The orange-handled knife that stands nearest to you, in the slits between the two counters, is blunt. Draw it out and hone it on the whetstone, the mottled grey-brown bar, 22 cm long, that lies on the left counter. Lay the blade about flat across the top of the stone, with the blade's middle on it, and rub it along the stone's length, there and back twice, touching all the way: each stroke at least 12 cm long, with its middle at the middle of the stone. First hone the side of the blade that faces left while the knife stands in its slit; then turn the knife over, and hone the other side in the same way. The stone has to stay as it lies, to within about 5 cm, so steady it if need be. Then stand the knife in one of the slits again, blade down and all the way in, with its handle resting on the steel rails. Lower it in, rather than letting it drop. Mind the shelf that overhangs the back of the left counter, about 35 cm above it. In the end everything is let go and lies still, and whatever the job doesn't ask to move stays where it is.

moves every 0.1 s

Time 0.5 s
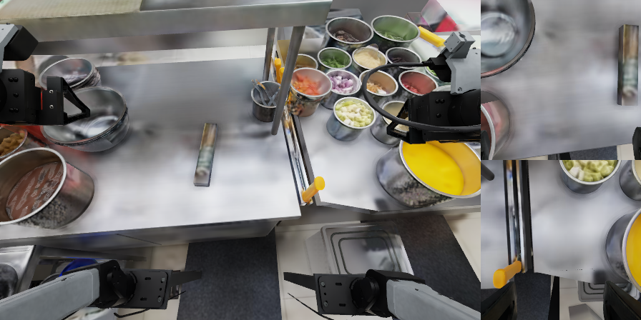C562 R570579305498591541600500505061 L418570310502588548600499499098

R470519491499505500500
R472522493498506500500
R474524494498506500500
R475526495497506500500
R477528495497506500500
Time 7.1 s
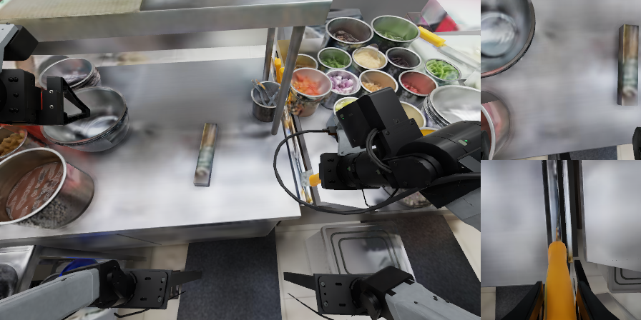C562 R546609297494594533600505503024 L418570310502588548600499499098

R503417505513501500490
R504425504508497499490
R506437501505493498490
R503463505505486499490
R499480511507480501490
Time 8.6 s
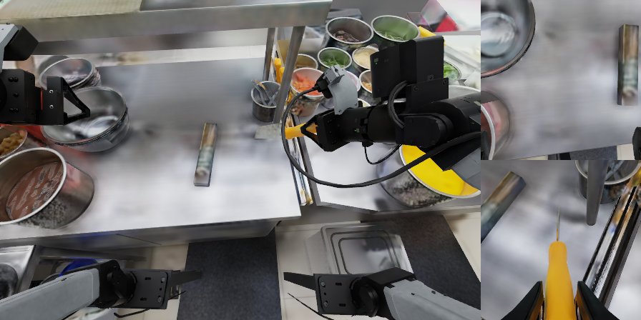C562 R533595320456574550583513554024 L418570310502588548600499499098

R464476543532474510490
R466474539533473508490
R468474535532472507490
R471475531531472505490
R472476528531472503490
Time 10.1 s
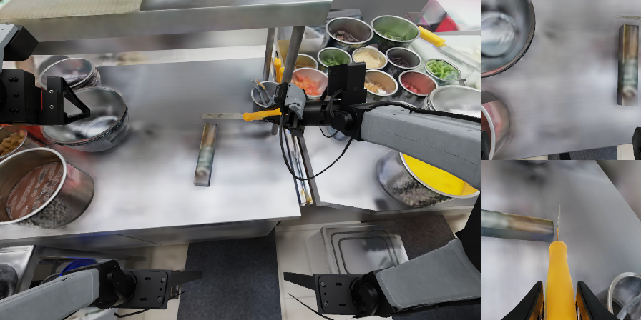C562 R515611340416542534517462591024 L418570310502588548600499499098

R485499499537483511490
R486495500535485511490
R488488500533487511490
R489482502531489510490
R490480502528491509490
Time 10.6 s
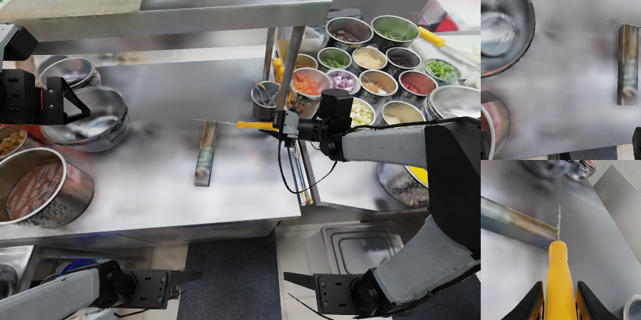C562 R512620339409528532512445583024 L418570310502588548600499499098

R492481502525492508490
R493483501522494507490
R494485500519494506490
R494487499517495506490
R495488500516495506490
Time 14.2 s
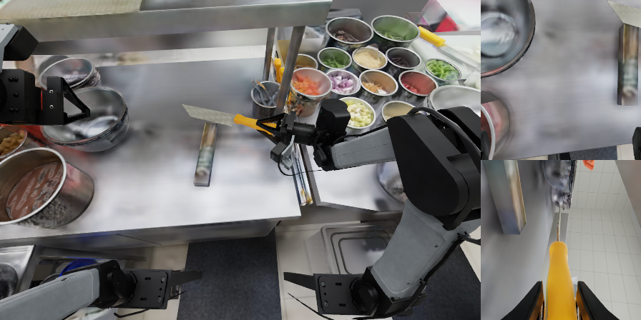C562 R511622340406513532487401499024 L418570310502588548600499499098

R495526498501497501490
R495530498501498501490
R495527497502498501490
R496523497502498501490
R497519495499499500490
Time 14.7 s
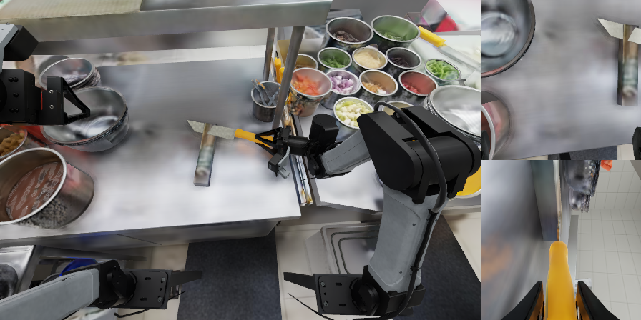C562 R511637339406515531486401505024 L418570310502588548600499499098

R498523492493500499490
R498518477493498499490
R497515462494496499490
R497513462494496499490
R495509457494494499490
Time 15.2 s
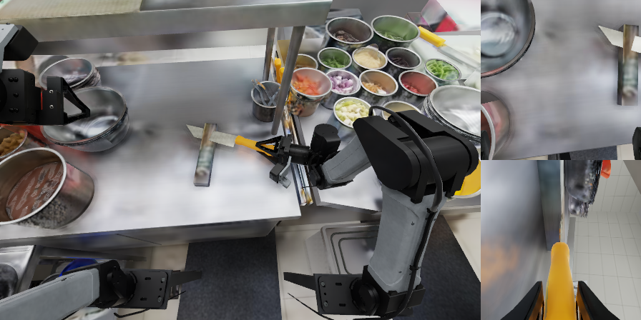C562 R511638332406514530486401503024 L418570310502588548600499499098

R494505454495493499490
R494504458495493499490
R494504456495492499490
R494504455496492499490
R495504459496493499490
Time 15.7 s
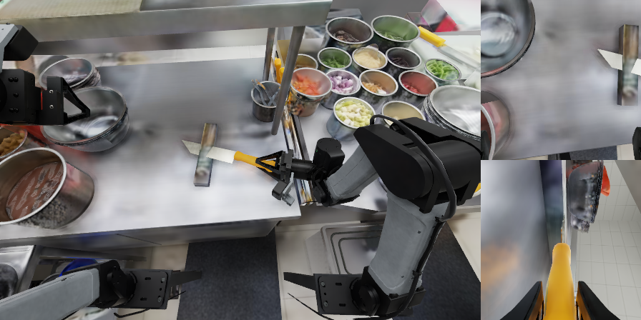C562 R511638317404515524485401504025 L418570310502588548600499499098

R494504456496492500490
R495504454496492499490
R496504458496493499490
R497507468494495498490
R498512479491497498490
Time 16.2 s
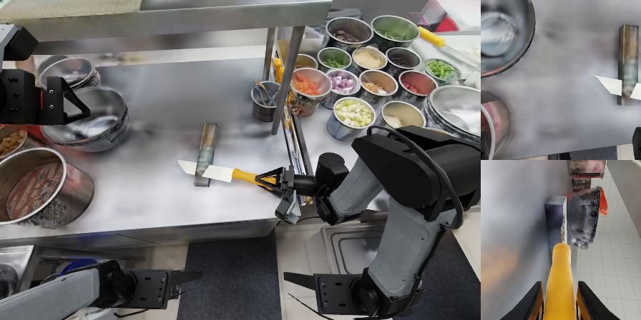C562 R510638305403516518485401503025 L418570310502588548600499499098

R500514502490500497490
R501516518489503497490
R501517523489504497490
R503517531491506497490
R505517539491508497490
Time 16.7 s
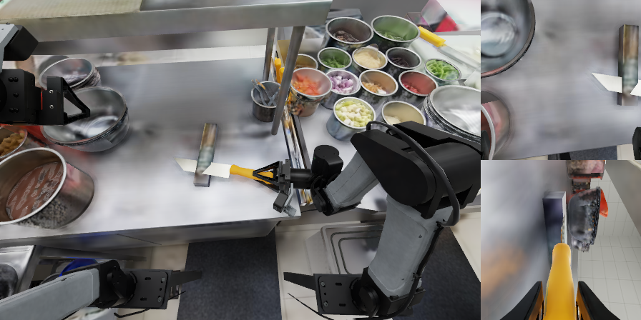C562 R508639310402515515485401505025 L418570310502588548600499499098

R506516539492510497490
R507516544492511497490
R507516546492512497490
R507515544492512497490
R508515547492513496490
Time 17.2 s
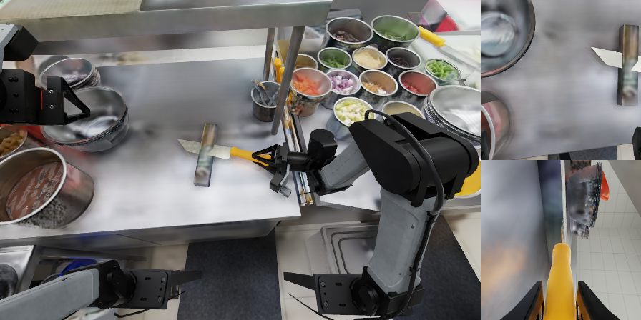C562 R508639325403515520486401505025 L418570310502588548600499499098

R507516547492512497490
R507516544492512497490
R507514534493510497490
R507512522493509497490
R506507500496505498490
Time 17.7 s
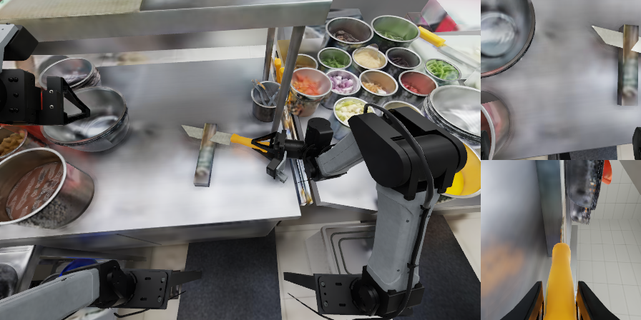C562 R508639336404515524486401505024 L418570310502588548600499499098

R505503483498503499490
R505501477499502499490
R503501468498499499490
R501502463497497499490
R500503464497497499490
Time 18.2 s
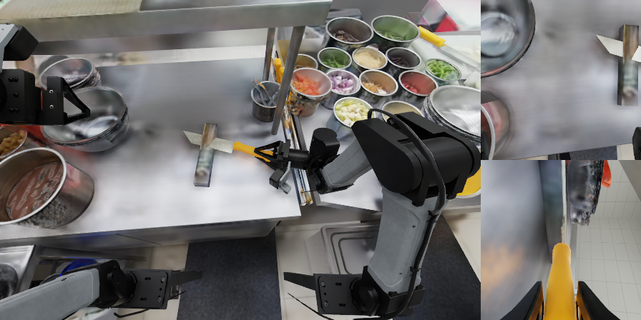C562 R510639327405515526486401504025 L418570310502588548600499499098

R499503459497495499490
R496503455497494499490
R495503457497493499490
R494503455496492499490
R495503454496492499490
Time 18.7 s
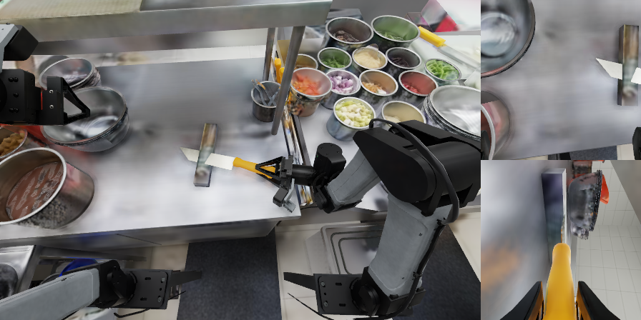C562 R510638313404516522485401503025 L418570310502588548600499499098

R496503456496493499490
R496508466494495499490
R498513478491497498490
R500514501490500498490
R501517519489503497490
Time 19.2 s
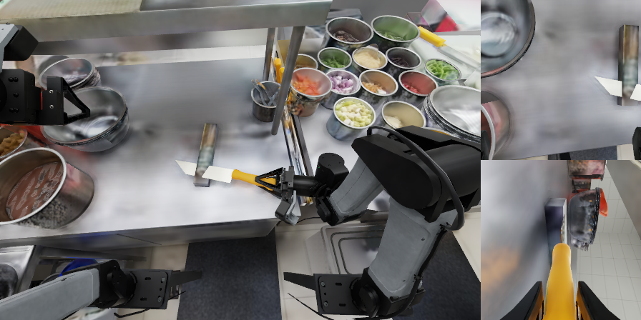C562 R510638305403516518485401504025 L418570310502588548600499499098

R501517523489504497490
R502517532490506497490
R505517538491509497490
R506516539492510497490
R507516544492511497490
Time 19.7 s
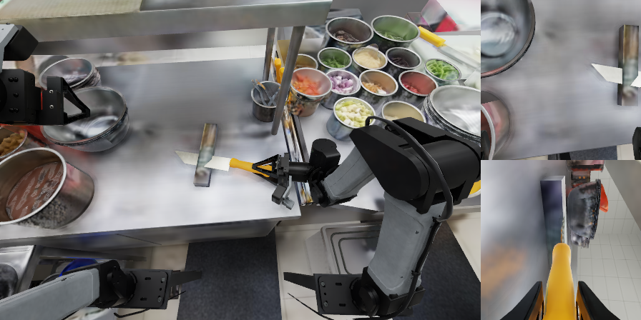C562 R508639316402515516486401505025 L418570310502588548600499499098

R508516546492512496490
R507516544492512496490
R508515545492512496490
R508516542492512497490
R508516541492512497490
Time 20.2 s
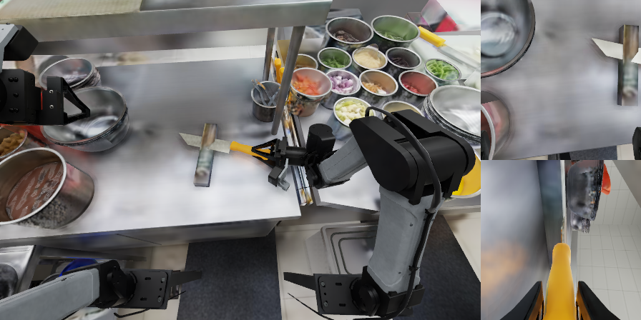C562 R508639330403515522486401505025 L418570310502588548600499499098

R508516532492511497490
R506501526499508499490
R504485524507506501490
R503486520506505501490
R503487517506504501490
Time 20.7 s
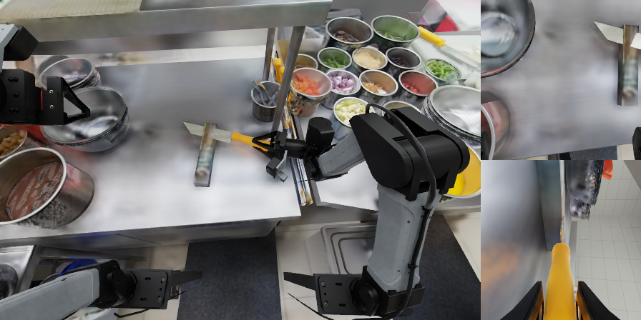C562 R509638337405515527485401504025 L418570310502588548600499499098

R502489512505503501490
R501490510504502502490
R501490509504502502490
R501490509504502502490
R501490509505501501490
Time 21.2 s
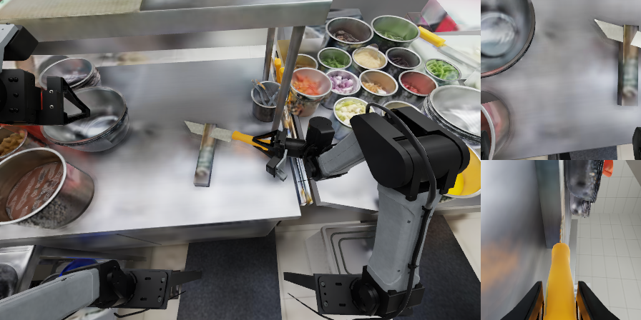C562 R509638338405515528486401505024 L418570310502588548600499499098

R501490509505501501490
R501490509505501501490
R501490509505501501490
R501490509505501501490
R501490509505501501490
R501491507505501501490
R500492504504500501490
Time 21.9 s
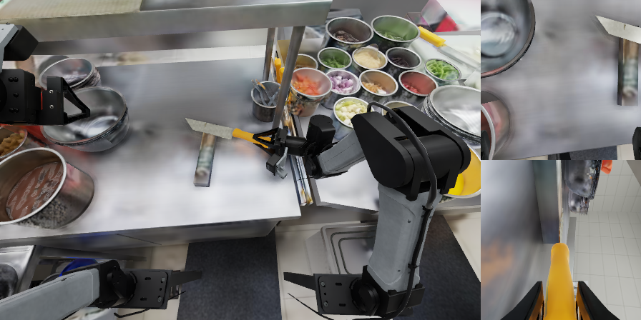C562 R509637340406515530486401503024 L418570310502588548600499499098

R499494502503500501490
R499494501503500501490
R499494501503500501490
R499494501503499501490
R499494501503499501490
R499494501503499501490
R499494501503499501490
R499495500503499501490
R499495500503499501490
R499495500
R499495500
R499496500
R498490498494501503490
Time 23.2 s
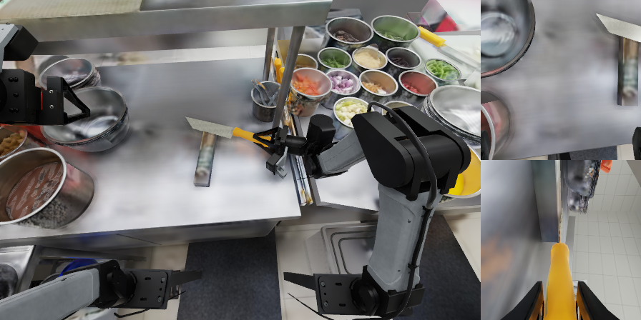C562 R509637340406514530486401503024 L418570310502588548600499499098

R498484495486503505490
R498480493480504507490
R498477492476505508490
R498475492475506509490
R498477492474506510490
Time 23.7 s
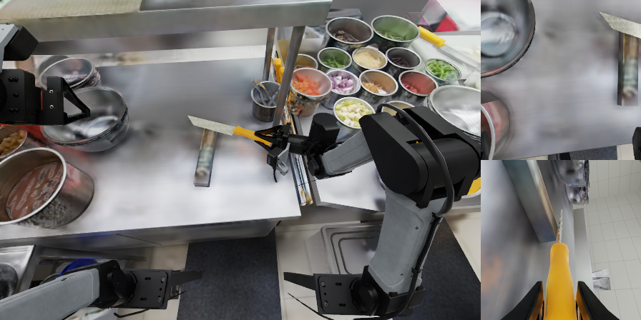C562 R510633339407515533494404527024 L418570310502588548600499499098

R497480491473505511490
R496482491472505511490
R495482491473505512490
R495480491474505512490
R495480492475505513490
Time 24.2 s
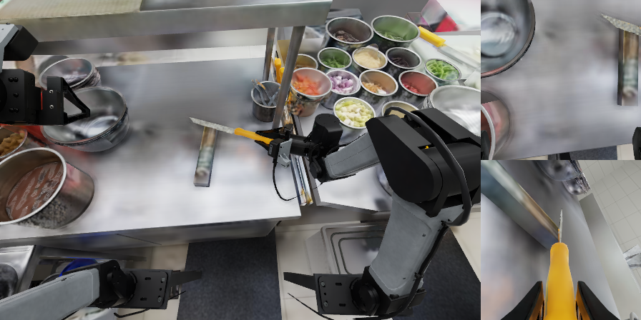C562 R510631337408516535508419559024 L418570310502588548600499499098

R495479493476505513490
R495478494476505514490
R495478494477504514490
R495478494477504514490
R495478494477505514490
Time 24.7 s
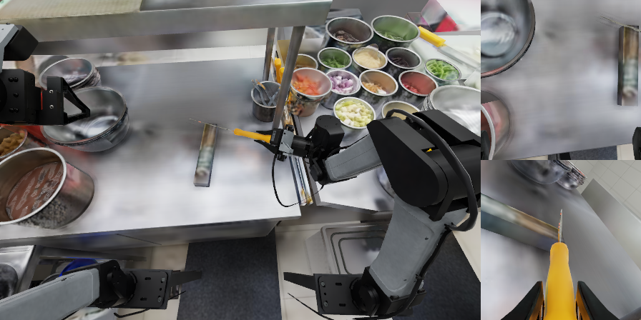C562 R510629336408515537523445580024 L418570310502588548600499499098

R495478494477505515490
R495477494478505515490
R495477495478505515490
R495477495478505515490
R495478494478505515490
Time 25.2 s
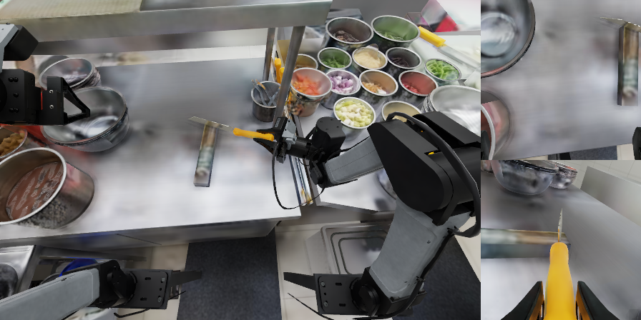C562 R509626335409513539536478591024 L418570310502588548600499499098

R495478494478505515490
R496479495479506514490
R496478496479506515490
R496478496479506515490
R497479496479506515490
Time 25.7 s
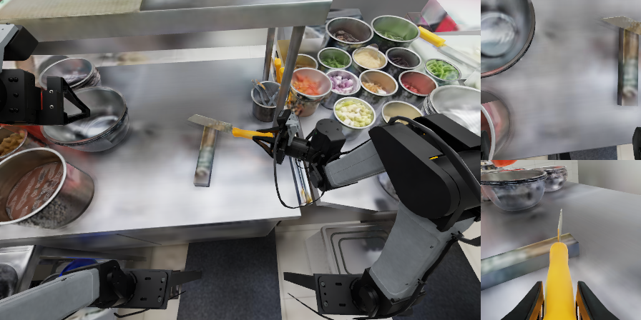C562 R509625334410513542544513589024 L418570310502588548600499499098

R497480495479506515490
R497479495479506515490
R496480495479505515490
R496480496480505516490
R496482496479506516490
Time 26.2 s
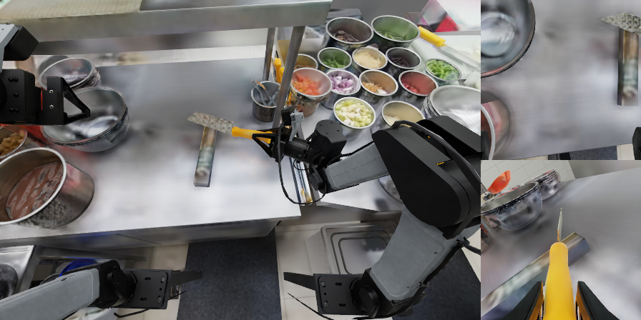C562 R508623334412513545546543578024 L418570310502588548600499499098

R497483495479506515490
R497482495479506516490
R497480496480506516490
R497482496479506516490
R497484495479505516490
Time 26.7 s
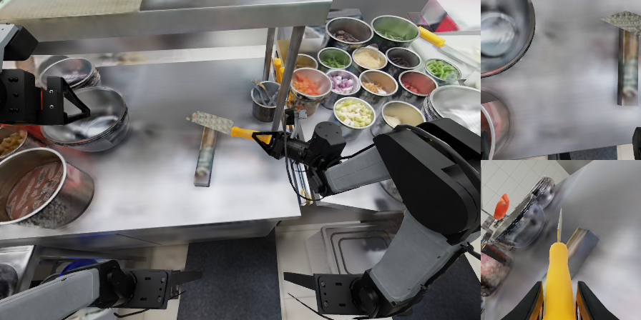C562 R508622334414513549542573554024 L418570310502588548600499499098

R497485495479505516490
R497486496479505516490
R497486496478505515490
R496485496478505515490
R496485496479505516490
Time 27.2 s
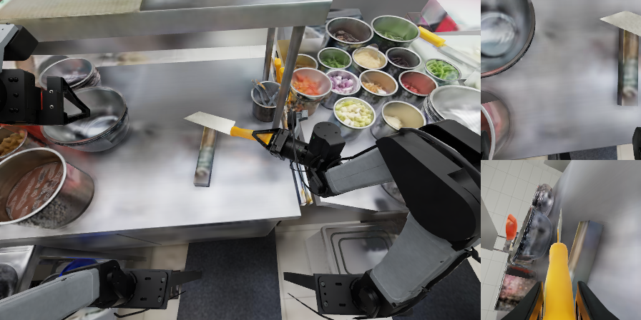C562 R508622334415515551531592525024 L418570310502588548600499499098

R496486496479506516490
R496488496478506516490
R496487496478506516490
R497485497486504512490
R497484497493502508490
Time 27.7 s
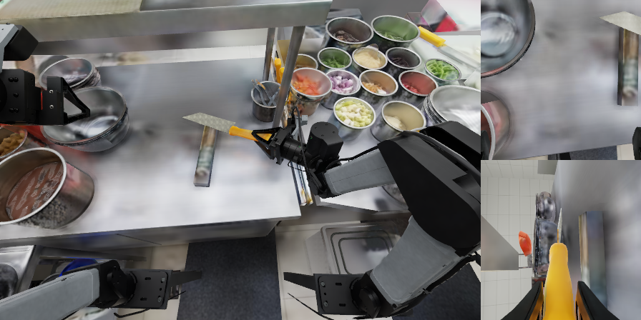C562 R508623335417517552517598496024 L418570310502588548600499499098

R497484496499501505490
R497484496502500503490
R497482497504500502490
R497482497505500502490
R497482497506500502490
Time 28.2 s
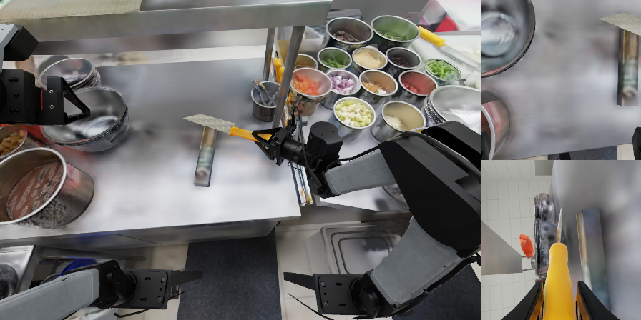C562 R508623334417518552516598491024 L418570310502588548600499499098

R497482497506500502490
R497482497506499502490
R497482496506499502490
R497482496506499502490
R497482496506499502490
R497482496506499502490
R497482496506499502490
R497483497506499502490
R497487498505499502490
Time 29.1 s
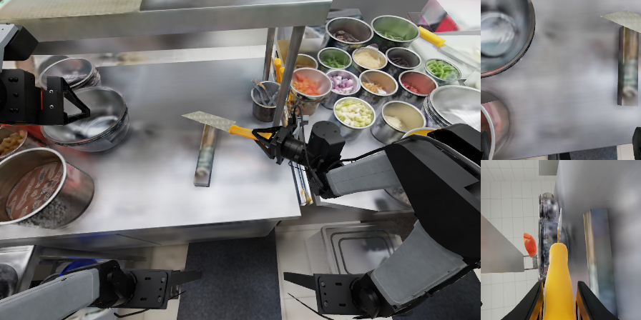C562 R508620334416516553514599494024 L418570310502588548600499499098

R498492499504500501490
R498496499
R499497499
R499497500
R500497500
R500497500
R500497500
R500497500
R500497500
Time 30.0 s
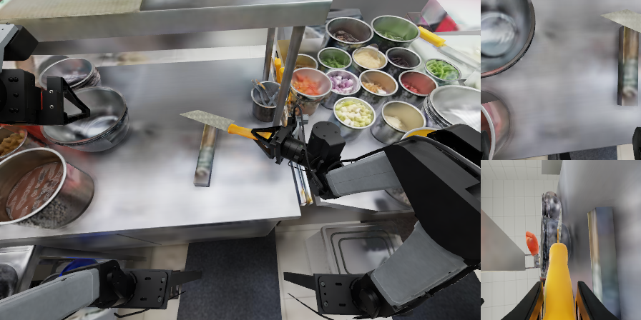C562 R507619333416515552514599495024 L418570310502588548600499499098

R500497500
R500497501
R500497501
R499512501
R499527501
R499528501
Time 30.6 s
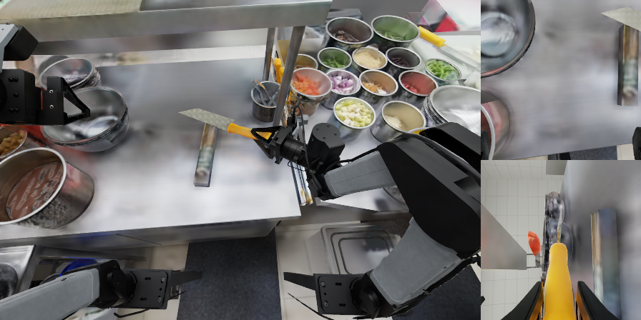C562 R507619334416512553513599498024 L418570310502588548600499499098

R500539498497500499490
R500537497496500499490
R501535495495500498490
R503538492491500497490
R504524479493496498490
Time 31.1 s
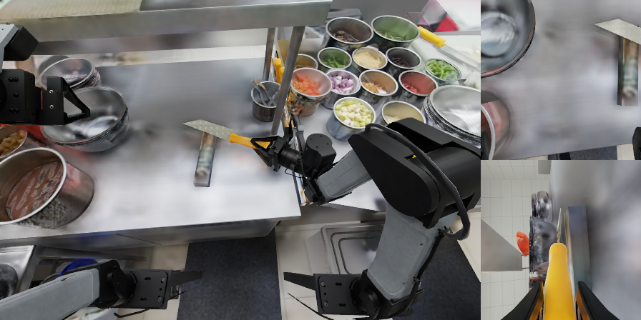C562 R507630333416515552514599494024 L418570310502588548600499499098

R504520466494491498490
R505519454494487498490
R504518449494484498490
R503518448493483498490
R504518448493482497490
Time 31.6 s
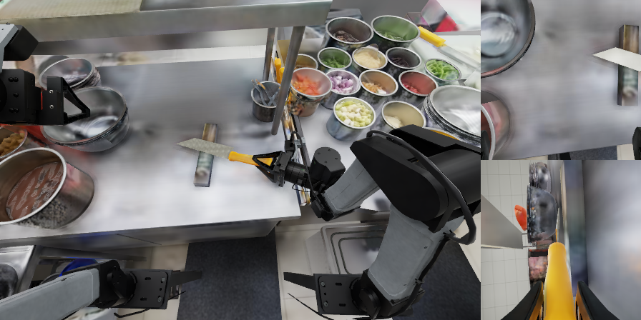C562 R508631318409515540514599495024 L418570310502588548600499499098

R503518448492482497490
R503519446492482497490
R502521458491486497490
R503523470490491496490
R503523496490499496490
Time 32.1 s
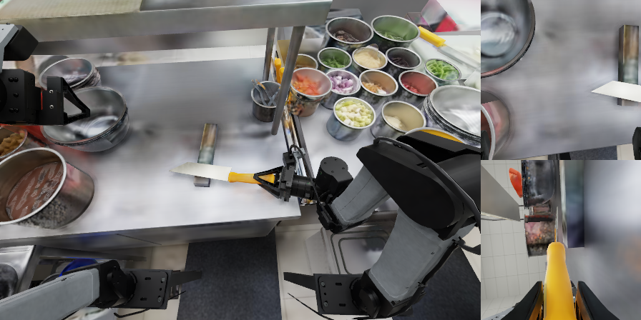C562 R508632305404515525514599496024 L418570310502588548600499499098

R504523515490506495490
R503523531491511495490
R503523542492515495490
R503523548492518495490
R503524549492519495490
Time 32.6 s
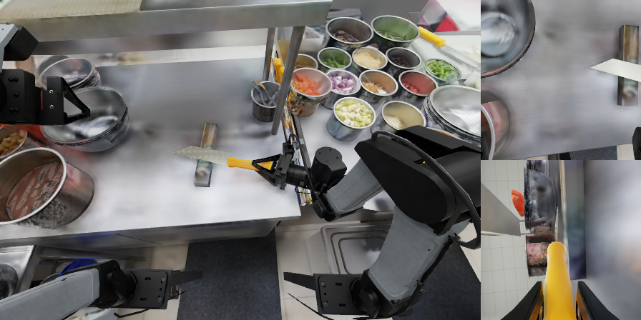C562 R508631317408516536515599495024 L418570310502588548600499499098

R505524536491516496490
R503525535492515496490
R501525537492516496490
R501525531492513496490
R503523523492510496490
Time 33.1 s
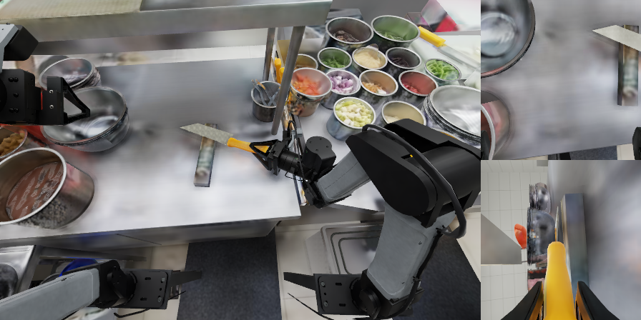C562 R506632331415516549514599493024 L418570310502588548600499499098

R505521513493507497490
R505516493495500498490
R505511476497494499490
R506513461496489499490
R506514452495485498490
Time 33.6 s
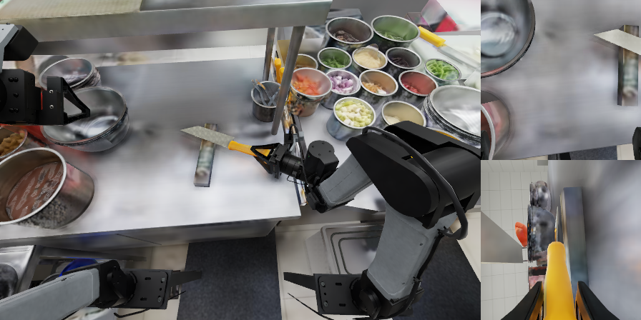C562 R507632327414515549514599493024 L418570310502588548600499499098

R504513463496487498490
R504514462495487498490
R503515458495485498490
R503515464495488498490
R502516460494486497490
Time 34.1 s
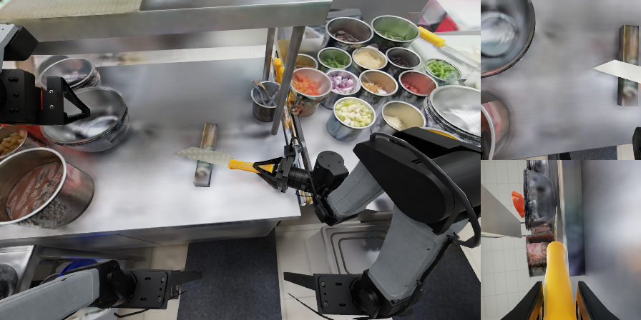C562 R508632314407515535514599494024 L418570310502588548600499499098

R502516456493486497490
R503516463493488497490
R503519472491491497490
R503521482491495497490
R504521501491502496490
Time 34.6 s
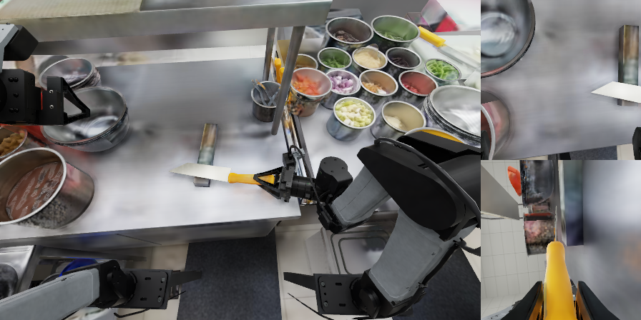C562 R508632304404515524515599495024 L418570310502588548600499499098

R504522517491507496490
R503522532492512496490
R503522544492516496490
R503522549492518495490
R504522550492519495490
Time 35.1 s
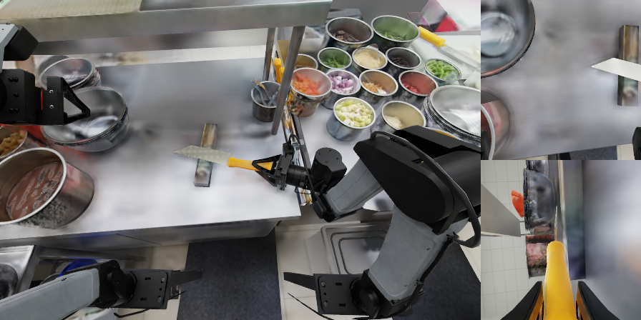C562 R508632317408516536515599495024 L418570310502588548600499499098

R504523535492515495490
R503524534492514496490
R501525533492514496490
R500524530492512496490
R501500526499510499490
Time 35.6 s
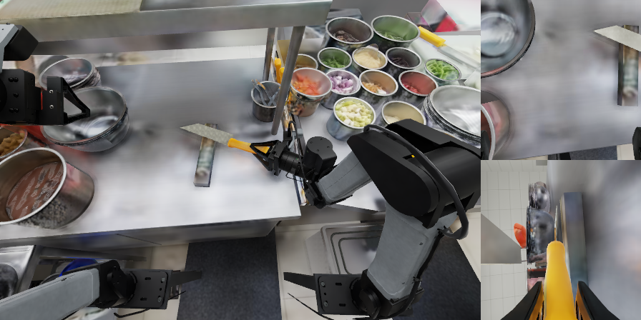C562 R507632330414516549515599493024 L418570310502588548600499499098

R500477520505506502490
R499478514505504502490
R499480511505502501490
R498489508503501501490
R499498505
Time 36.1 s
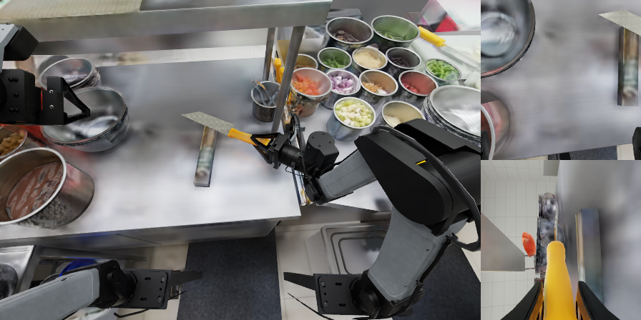C562 R507626333416513553513599497024 L418570310502588548600499499098

R499500504
R499500504
R499500504
R499500504
R499500504
R499500504
R499501503
R499503502
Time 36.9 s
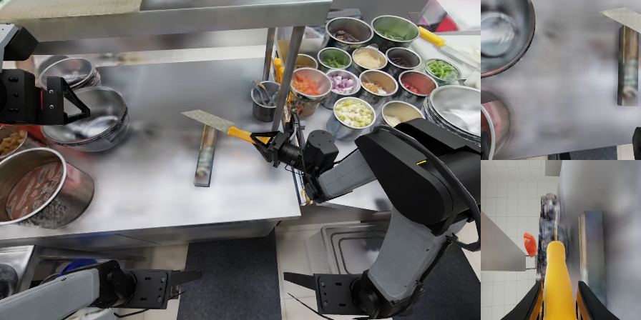C562 R507625334416512554513599498024 L418570310502588548600499499098

R500504501
R500504501
R500504500
R500504500
R500504500
R500504500
R500504500
R500504500
R500504500
R500503500
R500503500
R500503500
R500503500
R501494496499503496490
R503486491498506492490
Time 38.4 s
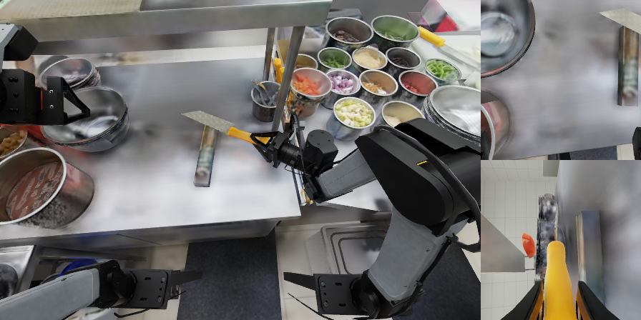C562 R507626334417514554514599495024 L418570310502588548600499499098

R509468481498510486490
R515454474499513481490
R522458485497511476490
R527474499493509472490
R533497514487505468490
